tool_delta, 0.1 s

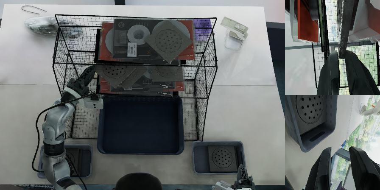R 338 1025 162, 14 51 85, -6 -85 52, 25. L -149 819 435, 50 4 86, -10 100 1, 9. Camera 1147, 1 92 39, 100 -1 0

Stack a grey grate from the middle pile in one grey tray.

R504506503498502499501 L500500491501500499491
